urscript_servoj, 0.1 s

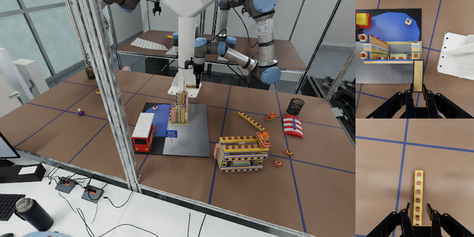R joints 42 -118 110 -45 118 -38, 281 -622 65, 0 1 -100, 100 8 0, 53. L joints -18 -118 -130 -67 -101 0, 258 159 194, 1 1 -100, -98 -18 -2, 31. Camera 1442 365 842, -75 -23 -62, -29 96 0
servoj([0.7407, -2.0573, 1.9126, -0.7787, 2.0592, -0.6703]) # right
rq_move(99) # right
servoj([-0.3218, -2.0533, -2.2706, -1.1626, -1.7708, 0.0039]) # left
rq_move(165) # left

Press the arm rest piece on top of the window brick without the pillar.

rq_move(98) # right
servoj([-0.3166, -2.2378, -2.0814, -1.1670, -1.7653, -0.0326]) # left
rq_move(254) # left
